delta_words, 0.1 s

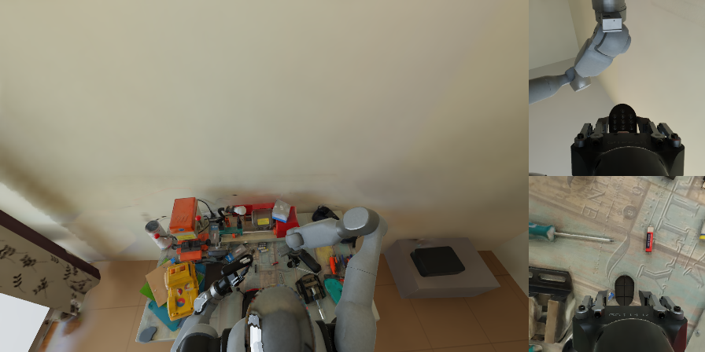R 134 1251 462, 0 100 0, -41 0 91, 47. L -91 951 359, 64 -66 39, -52 0 85, 45. Camera 1286, -1 75 67, 100 1 0

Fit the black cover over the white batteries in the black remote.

R left 3 down 12 away 1 tipaway 0 L right 0 close 45
